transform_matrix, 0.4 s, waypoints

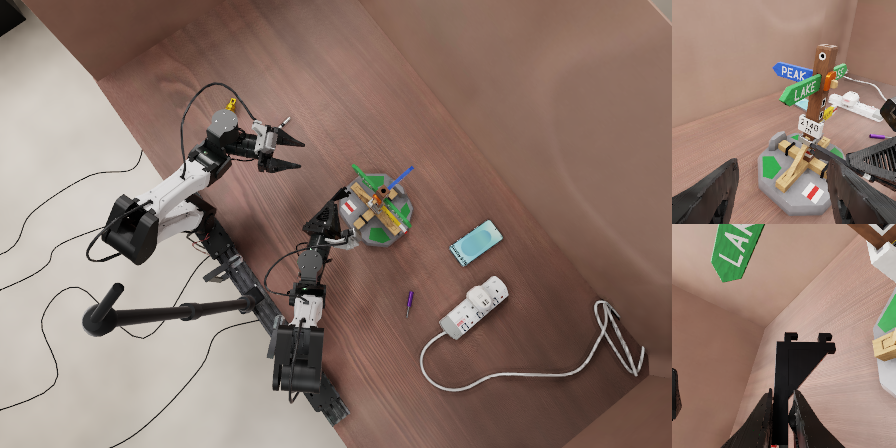R 305 62 158, 78 61 -13, 20 -45 -87, 8. L 305 198 238, 71 -70 -10, -70 -71 5, 51. Camera 181 -132 1406, 8 12 -99, 81 -58 0
right matrix: 0.591 0.202 0.781 0.305 -0.652 -0.451 0.609 0.062 0.475 -0.870 -0.135 0.158; gripper: 0.008
left matrix: 0.103 -0.701 0.706 0.305 -0.038 -0.712 -0.701 0.198 0.994 0.045 -0.100 0.238; gripper: 0.051

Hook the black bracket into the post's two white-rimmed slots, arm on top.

right matrix: 0.627 0.083 0.775 0.294 -0.765 -0.126 0.632 0.012 0.151 -0.988 -0.015 0.187; gripper: 0.000
left matrix: 0.104 -0.700 0.706 0.305 -0.039 -0.713 -0.700 0.198 0.994 0.045 -0.102 0.238; gripper: 0.052
